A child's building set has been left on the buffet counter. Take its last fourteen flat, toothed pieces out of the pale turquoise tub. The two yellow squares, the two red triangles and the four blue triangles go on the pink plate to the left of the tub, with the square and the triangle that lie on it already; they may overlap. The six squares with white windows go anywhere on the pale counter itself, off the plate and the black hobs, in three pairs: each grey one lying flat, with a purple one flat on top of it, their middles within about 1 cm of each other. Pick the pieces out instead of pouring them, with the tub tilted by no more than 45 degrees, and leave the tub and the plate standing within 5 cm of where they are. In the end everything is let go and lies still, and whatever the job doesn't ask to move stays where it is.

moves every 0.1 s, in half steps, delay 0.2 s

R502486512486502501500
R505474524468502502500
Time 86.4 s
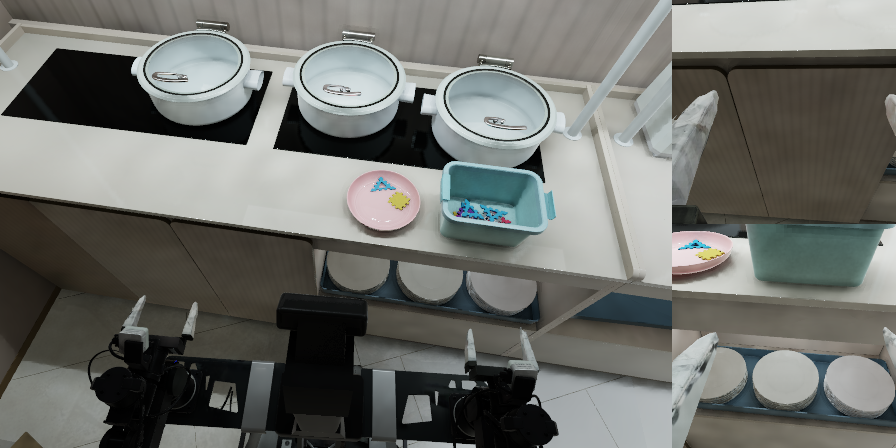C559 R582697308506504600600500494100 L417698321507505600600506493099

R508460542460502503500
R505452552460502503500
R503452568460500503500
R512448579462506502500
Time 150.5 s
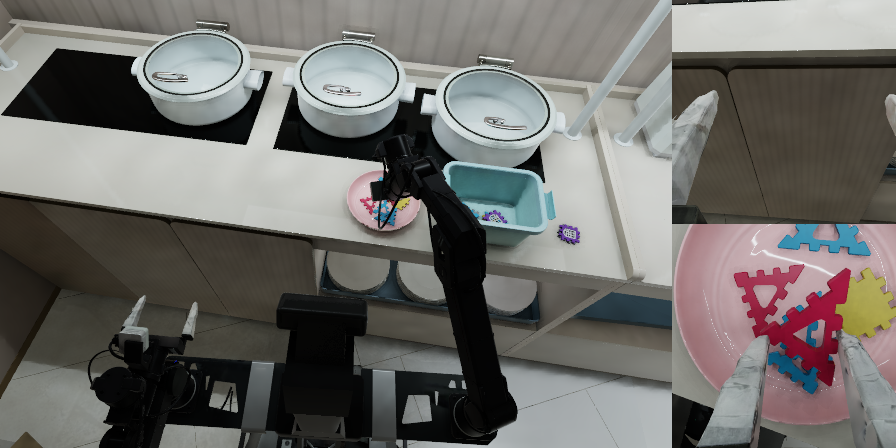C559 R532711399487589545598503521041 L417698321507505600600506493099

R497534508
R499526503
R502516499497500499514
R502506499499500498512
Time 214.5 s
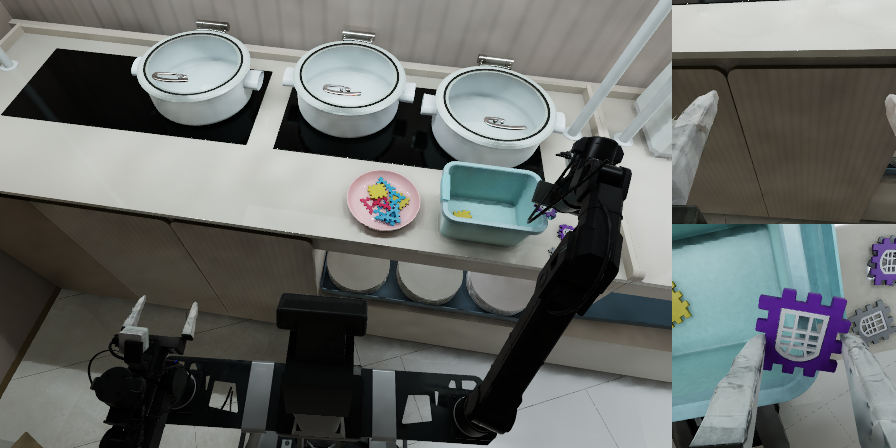C559 R625688377516590541593500464046 L417698321507505600600506493099

R567566446484502504500
R546584458482502509500
R524592478483498511500
R515596490485498512500
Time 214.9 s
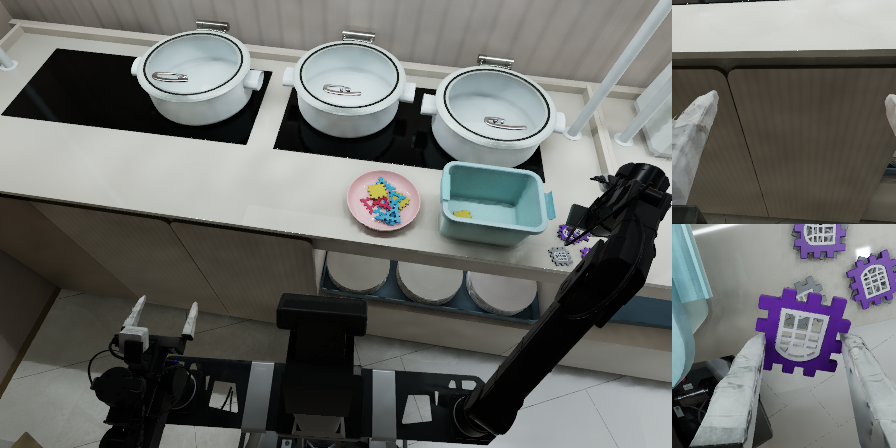C559 R642697366517593534592497462046 L417698321507505600600506493099

R510584498489498511500
R507572502490498508500
R503558503493498505500
R501550502495498504500
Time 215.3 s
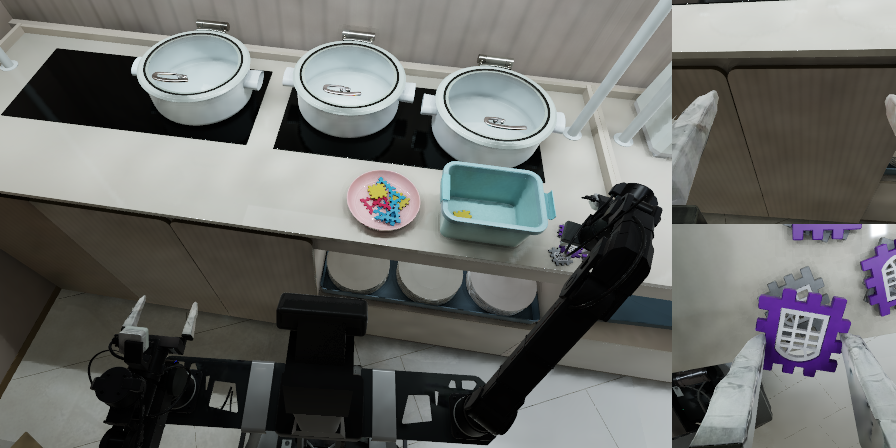C559 R645714364509596526593501464046 L417698321507505600600506493099

R498536501
R500528500
R500514500498500501514
R497506499498500501512
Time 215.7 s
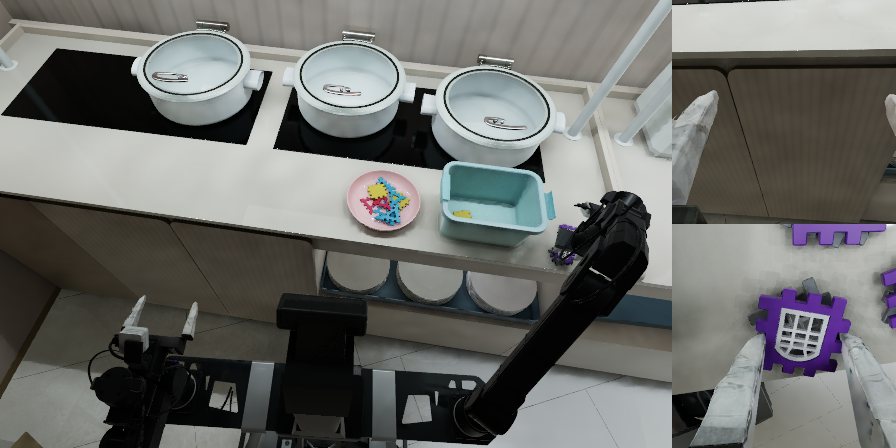C559 R645722365507597524593502464046 L417698321507505600600506493099

R498502501498500501507
hold
hold
hold
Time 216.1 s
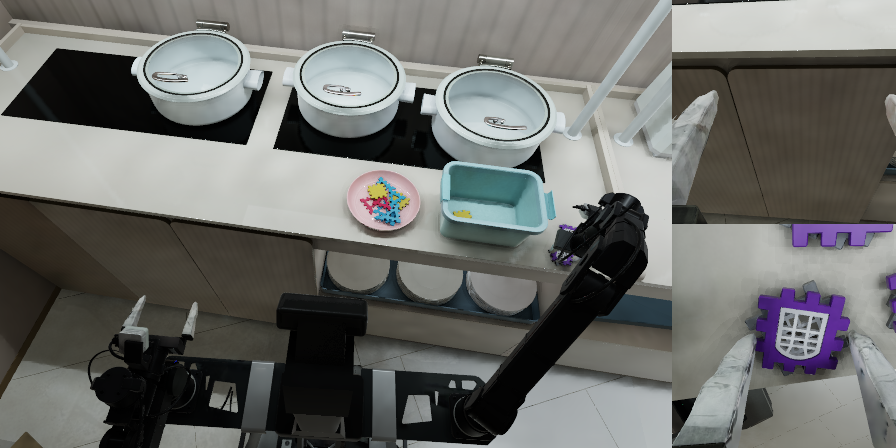C559 R645724365507597523593502464056 L417698321507505600600506493099

hold
R499472498503500497500
R496446495505500496500
R492412495509498490500
R486392497514498486500
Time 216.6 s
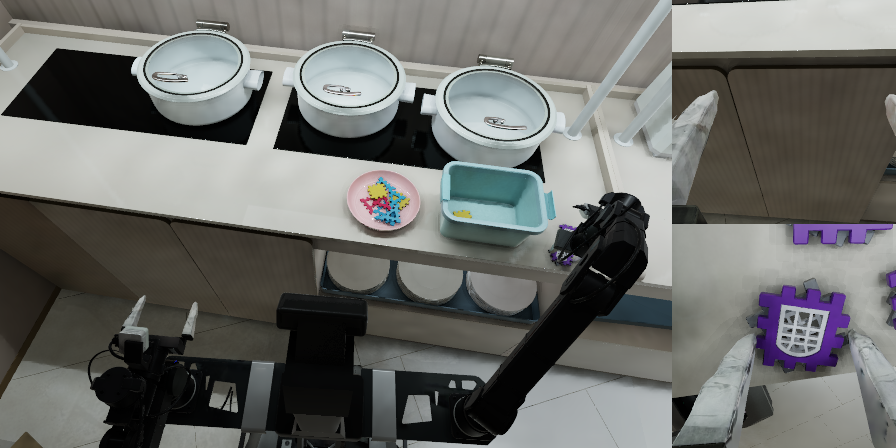C559 R645722364506597523593502464056 L417698321507505600600506493099

R475390503516496485500
R466394511516494487500
R457412521513494490500
R451426530512494493500
